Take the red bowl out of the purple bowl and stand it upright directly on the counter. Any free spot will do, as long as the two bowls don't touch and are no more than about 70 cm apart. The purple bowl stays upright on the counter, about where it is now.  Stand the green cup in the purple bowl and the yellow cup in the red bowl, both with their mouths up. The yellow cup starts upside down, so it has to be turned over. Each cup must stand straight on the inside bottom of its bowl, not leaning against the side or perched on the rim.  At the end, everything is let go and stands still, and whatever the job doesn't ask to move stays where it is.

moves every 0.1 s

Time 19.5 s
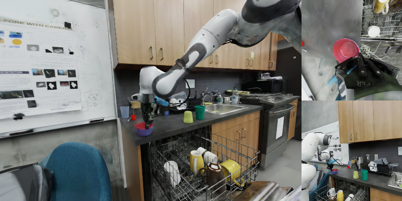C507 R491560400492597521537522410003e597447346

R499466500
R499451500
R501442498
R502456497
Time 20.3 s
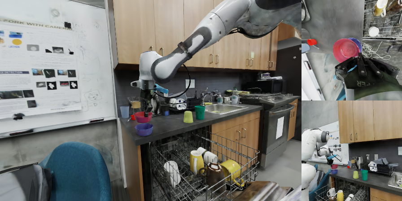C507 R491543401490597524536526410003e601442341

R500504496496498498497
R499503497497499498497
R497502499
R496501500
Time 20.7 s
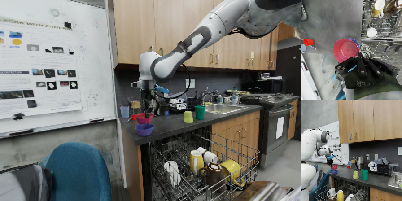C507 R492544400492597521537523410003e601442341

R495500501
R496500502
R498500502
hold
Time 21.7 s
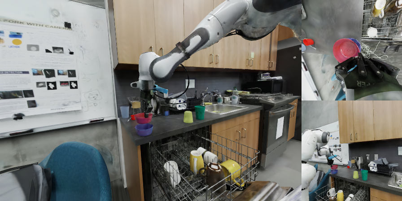C507 R491544402492598520537522410003e601442343

R541490519500502500497
R556492524
R566494526501504500497
R568495525502504501497
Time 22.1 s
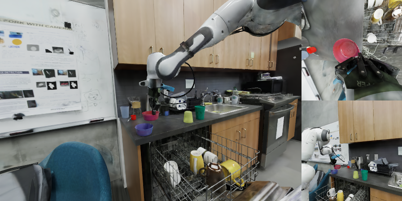C507 R505542411494598519535520408003e607439342

R566496524502504502497
R557502518503503502497
R549507514503503502497
R534518507503503502497
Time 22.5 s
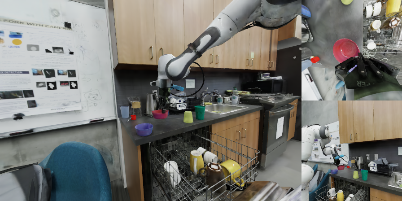C507 R520544418495598519531520407003e613436341

R523526502503502502497
R514532499503502502497
R508536499503501502497
R505535501503501501497
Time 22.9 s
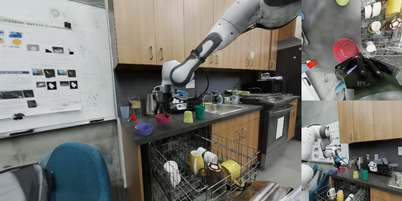C507 R524552418494598518530519407003e613437342

R502534502504501501497
R500527502504501501497
R499522502504501502497
R499513502504501502497
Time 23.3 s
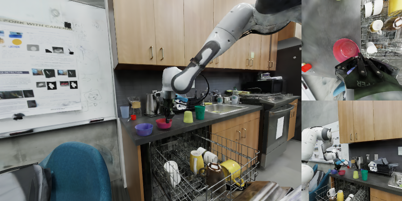C507 R524560418494598518530519406003e611439345

R500506502504501501497
R501503501504501501497
R501503501504501501497
R501503501504501501497
R501503501504501501497
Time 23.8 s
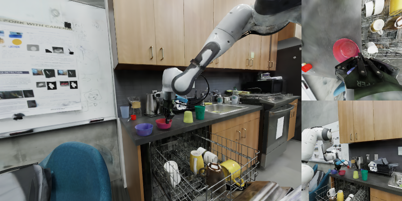C507 R524561418494598519530520407003e611439346

R501503500503501501497
R502502499
R503501499
R503500498
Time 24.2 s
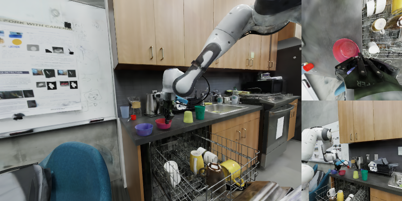C507 R524562419493597521529522407003e611439345

R503500498
R503500499
R503500499
R503500499
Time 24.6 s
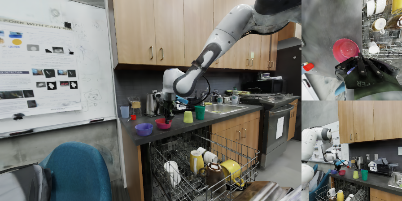C507 R524562419493597522529523407003e611439345

R503500499500500499540
R502500499500500499540
R502500499500500499539
R499497501500500500530
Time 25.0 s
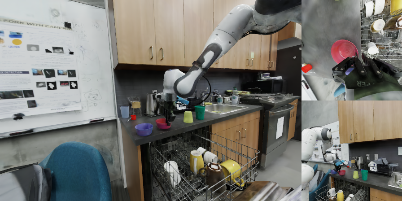C507 R525563418494598521529522407023e611439345

R497495502500500500521
R497495502500500500512
R497496502
R497497502
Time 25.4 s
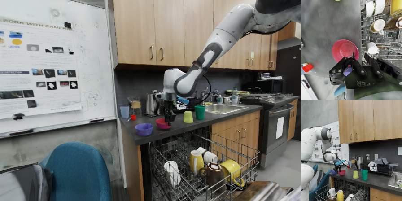C507 R525562418494597522529522407045e611439345

R498499501
hold
hold
hold
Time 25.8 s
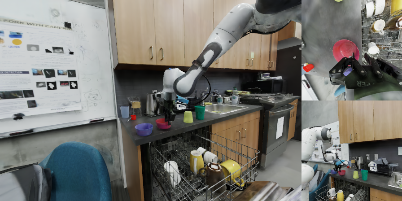C507 R525561418494597522529522407045e611439345

R498501499
R498501499
R500492501
R503482502
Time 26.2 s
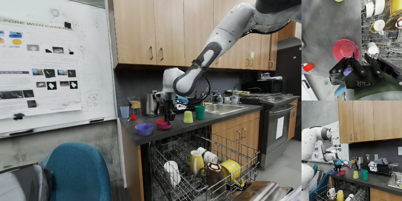C507 R525561418494597522529522407045e611439345

R513470507
R524459512499500501500
R544455520498501500500
R559455527
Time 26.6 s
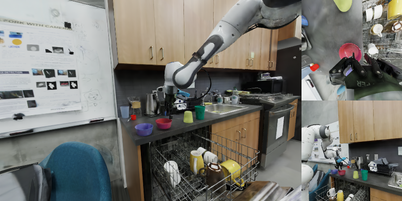C507 R529552422495598521528521406045e614436342

R571462531497501500500
R578470532497501500500
R582479532497501500500
R583484533497501500500
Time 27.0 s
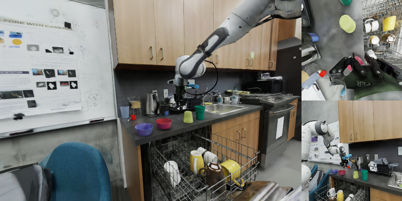C507 R552541436496598518526518405045e622432337

R583488533497501500500
R581490533497501500500
R580492533497501501500
R577493535498501501500
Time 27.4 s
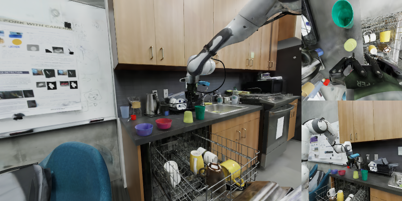C507 R577538447498599515524515404045e627431337

R571494534498501501500
R566495534498501501500
R555497530
R546500529498501502500
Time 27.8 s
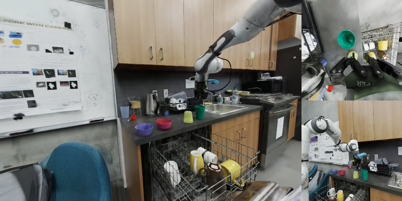C507 R598536456499599514522514403045e631431339

R535503524498500502500
R528504521
R517504515
R509503511
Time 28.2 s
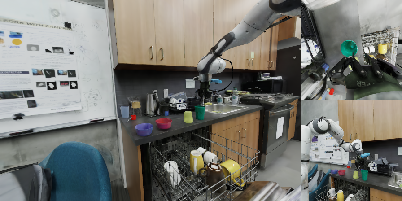C507 R606536460499599513521512403045e632433342

R503502507
R501502505
R501502504
R501502504
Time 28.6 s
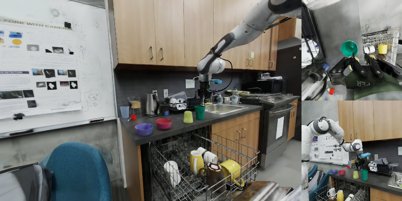C507 R606536461498599512522512403045e633433343

R502502503
R503502503
R502501502
hold
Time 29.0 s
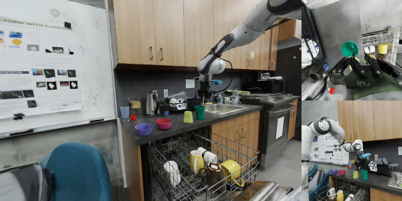C507 R607537462497599512522512403045e633433344

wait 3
R500511502
R501520504
R501527505
R501523506
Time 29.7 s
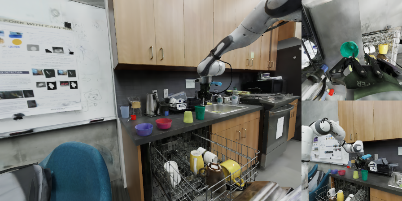C507 R607540462497599511522511403045e633434345

R501521505
R502517504
R502515503
R502513502
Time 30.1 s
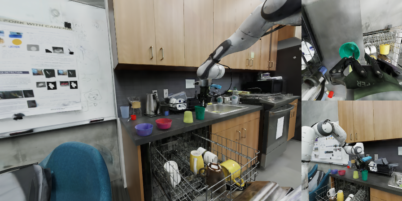C507 R607546463496599510521510403045e633436349

R502513502
R502512501
R503512500
R503513500
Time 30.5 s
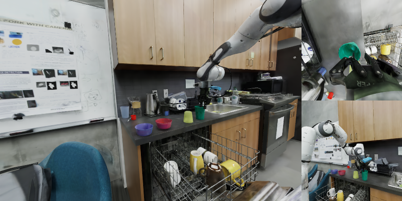C507 R607549463496599510521510403045e633437350

R503510499
R503507499
R503504499
R503502500502500498500
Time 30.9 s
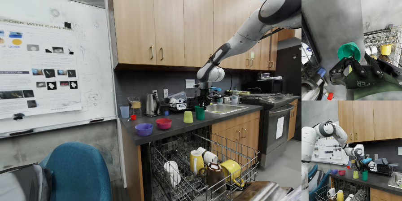C507 R607551463496599510521511403045e633437351

R503502500502500498500
R503502499
R502501499
R501500498
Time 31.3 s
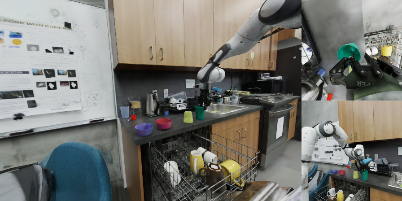C507 R607552464497599511522512403045e633437351

R500499498
R500498499
R500497499
R500497499
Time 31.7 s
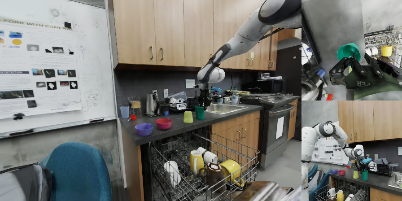C507 R607552464497599511522512403045e633437351

R501497499
R501498499
hold
hold
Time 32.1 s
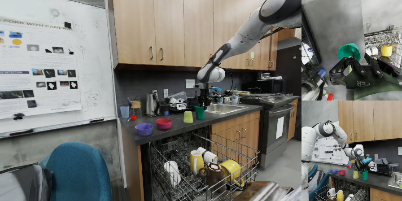C507 R607551464497599512521512403045e633437350

hold
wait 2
R500500499500500500460
R500500499500500500460
R500500499500500500460
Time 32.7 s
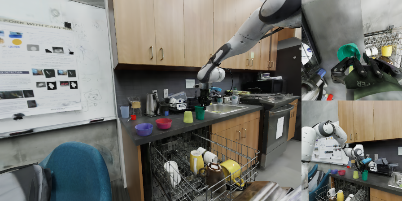C507 R607551463497599512521512403028e633437350

R500500500500500500468
R500500500500500500477
R500500500500500500487
hold
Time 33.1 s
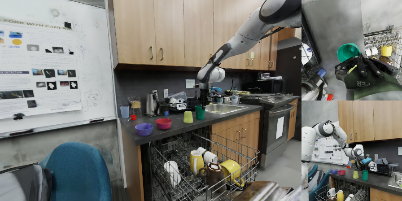C507 R607551463497599512521512403003e633437350

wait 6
R499489500
R499479500
R498462499
R496448497499498500497
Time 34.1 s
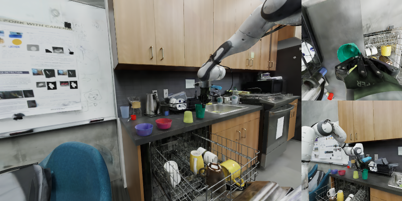C507 R608546463498599513521513403003e633435347

R486434493
R475425489499497501497
R457428481499496502497
R443435473498496502497
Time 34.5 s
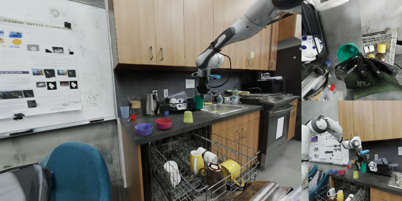C507 R602525460500599514524513404003e632431339

R429452466498496503497
R422466463497497503497
R418481461497497503497
R418490461497497503497
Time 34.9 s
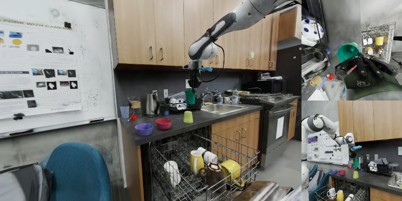C507 R579514449499599514528514405003e628429331

R419496461497497503497
R420499461497497502497
R422502462497497502497
R422504463498497501497
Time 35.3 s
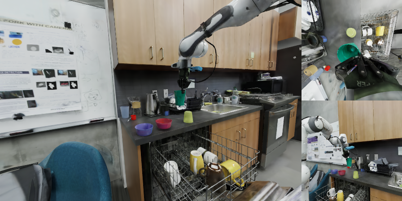C507 R557513437497599513531513406003e625429329

R422508466498497500497
R421512468498497500497
R419517470498497500497
R419520472498497501497
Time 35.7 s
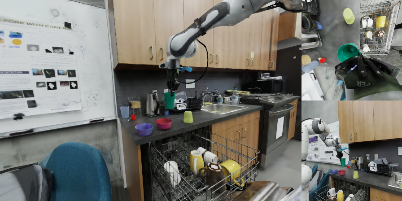C507 R535516423497599513534513407003e620430330

R418522473498497501497
R417524474498497501497
R420525476498498502497
R423526478497498502497
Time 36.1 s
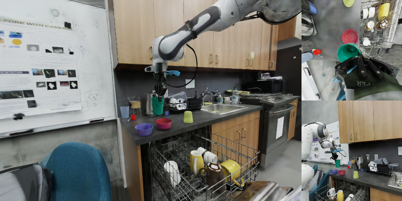C507 R511523410497599513537513408003e612435336

R432525483497499502497
R439524487
R450521492
R458519495
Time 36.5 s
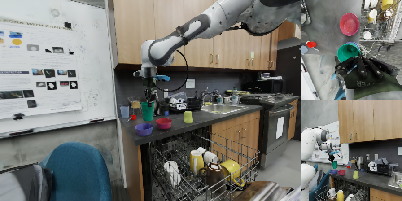C507 R495529403496599513538513409003e604440341

R471515500
R481512504
R488508506
R492505506
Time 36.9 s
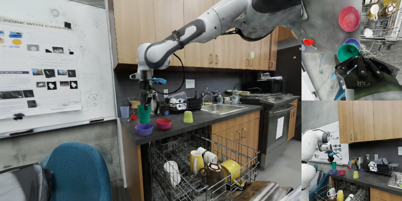C507 R491532402495599512538513408003e600443343

R493503506
R493502505
R493502505
R494503505
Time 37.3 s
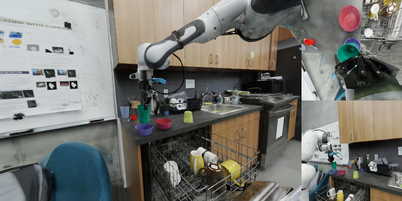C507 R490532403495599512538513408003e600444344

R495503504
R496503502
R497501500
R498500499
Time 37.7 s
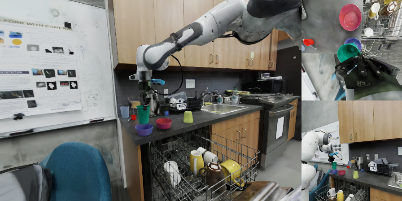C507 R489533404495599511537512408003e599445346

R500499498
R501498499
R502499499
R502499500
R502499500
R502499500
R502499500
R502499500
R502499500
R502514500500500499497
R502525500
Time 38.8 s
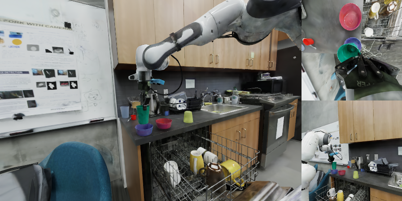C507 R489533404495599511538512408003e599446346

R501534500499500498497
R499530501
R496528502
R495524503
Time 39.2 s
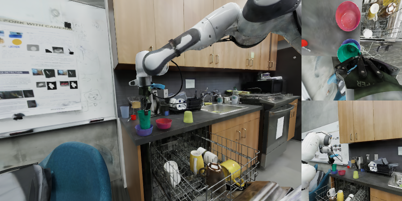C507 R491541403499600509539508408003e597448348

R494522503
R494520502
R494518502
R494517502
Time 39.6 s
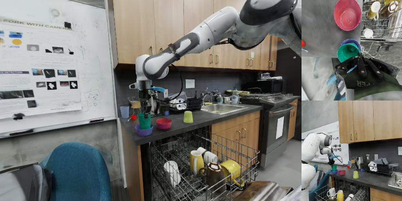C507 R490545403499600508539508408003e596449349

R494516502
R495515502
R495516502
R495513501
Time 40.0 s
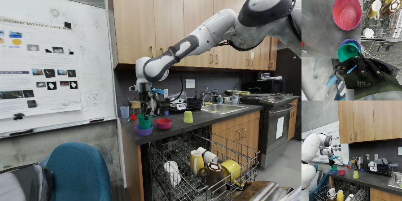C507 R490549404499600508539508408003e596450349

R495510501
R495508501
R495506502
R495506502
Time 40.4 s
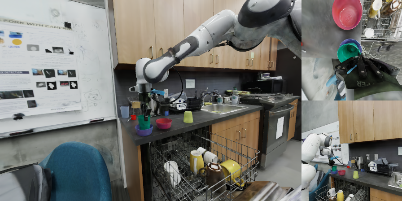C507 R490550404498600509539509408003e596450350

R496505501
R498504500
R499502500
hold
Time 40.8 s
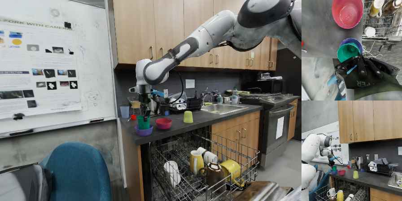C507 R489551404497599510538510408003e595450349

hold
hold
R501500500500500499532
R501500500500500499532
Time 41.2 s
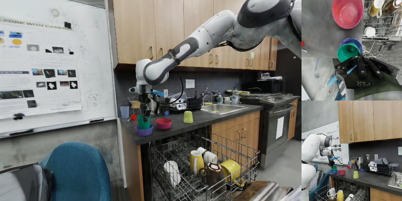C507 R489551404497599510538510408003e595450349

R501500500500500499532
R501500500500500499528
R500500500500500500519
R500500500500500500510
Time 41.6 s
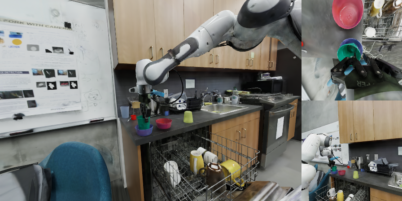C507 R489551404497599510538510408034e595451349

hold
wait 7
R500489499
R500479499
R504462502501500495500
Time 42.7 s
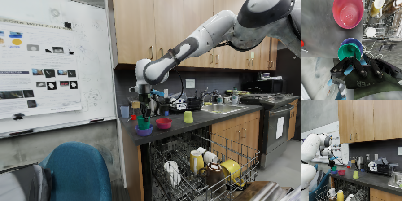C507 R489550404497599510538511408036e595450349

R509448504502501491500
R530452518503501485500
R547463531504501482500
R563479543505501480500
